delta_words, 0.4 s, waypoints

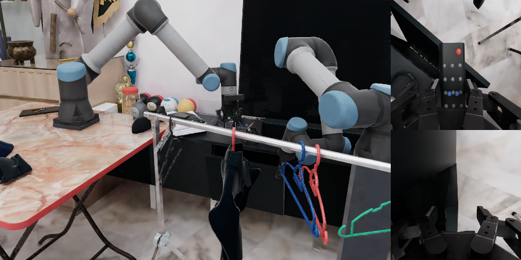R 387 717 1485, -9 91 41, -38 35 -86, 62. L 167 556 1641, 4 98 -17, -97 0 -26, 38. Camera 1229, 0 33 94, 100 0 0

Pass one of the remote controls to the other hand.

R left 7 down 23 near 28 ccw 15 tipleft 19 open 1 L right 10 near 57 ccw 8 close 38
